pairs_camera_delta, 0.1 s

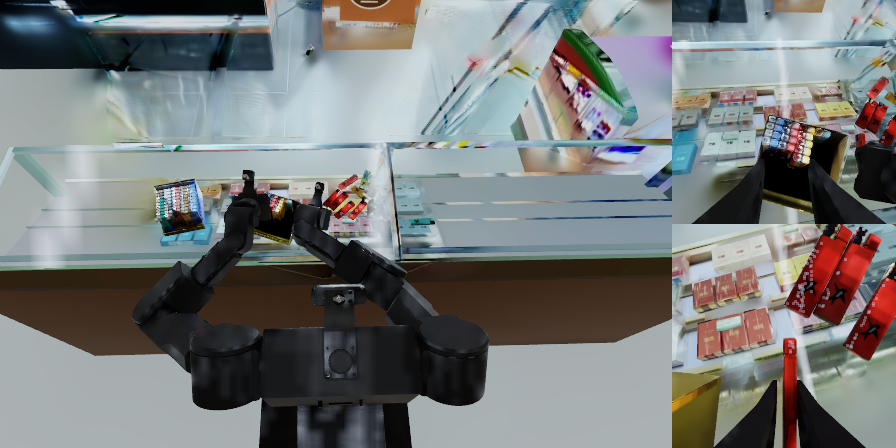R -60 -18 1341, 11 4 99, 97 21 -11, 14. L -219 -72 1191, 11 -35 93, 99 5 -10, 33. Camera 1181, 1 -49 -87

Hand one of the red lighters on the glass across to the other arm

R: position x=-3 y=+1 z=+0 rotation rx=-0.1 ry=-0.4 rz=+0.3 grip=-14 | L: position x=+0 y=+0 z=+0 rotation rx=-0.1 ry=+0.1 rz=-0.1 grip=+1
